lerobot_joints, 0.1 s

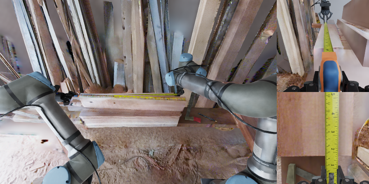R joints -65 -119 -90 -69 91 -68, 609 -230 171, -11 -2 -99, 99 5 -11, 19. L joints -42 -145 -74 -127 46 163, 568 523 127, 4 -99 -16, -99 -6 11, 35. Camera -86 39 994, 65 3 -76, 4 -100 0
{"right_j1.pos": -65.0, "right_j2.pos": -118.7, "right_j3.pos": -90.1, "right_j4.pos": -68.8, "right_j5.pos": 90.6, "right_j6.pos": -67.9, "right_grip.pos": 21, "left_j1.pos": -42.5, "left_j2.pos": -144.6, "left_j3.pos": -73.7, "left_j4.pos": -127.2, "left_j5.pos": 45.6, "left_j6.pos": 163.3, "left_grip.pos": 40}

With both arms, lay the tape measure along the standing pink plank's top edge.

{"right_j1.pos": -64.8, "right_j2.pos": -118.6, "right_j3.pos": -89.4, "right_j4.pos": -70.1, "right_j5.pos": 90.3, "right_j6.pos": -66.8, "right_grip.pos": 0, "left_j1.pos": -43.8, "left_j2.pos": -147.2, "left_j3.pos": -68.9, "left_j4.pos": -130.2, "left_j5.pos": 45.6, "left_j6.pos": 163.9, "left_grip.pos": 0}
